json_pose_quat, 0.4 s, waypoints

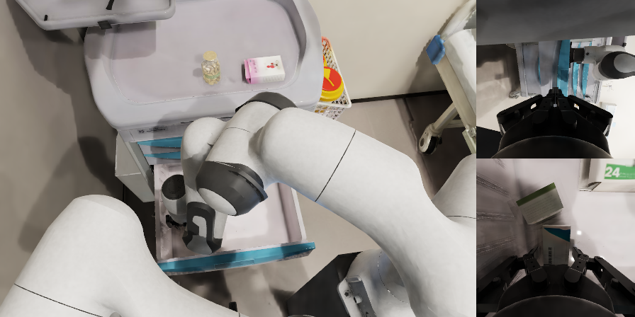R 294 163 -360, 1 -1 -100, -3 -100 1, 72. L 15 60 -301, 98 0 -19, 19 0 98, 1. Camera -70 58 769, 46 -6 -88, -13 -99 0
{"right": {"position": [0.294, 0.163, -0.360], "rotation": [0.004, 1.000, -0.013, 0.004], "gripper": 0.072}, "left": {"position": [0.015, 0.060, -0.301], "rotation": [0.450, 0.546, 0.545, 0.449], "gripper": 0.001}}

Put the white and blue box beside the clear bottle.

{"right": {"position": [0.293, 0.163, -0.368], "rotation": [0.005, 1.000, -0.018, -0.003]}, "left": {"rotation": [0.450, 0.547, 0.545, 0.449], "gripper": 0.000}}
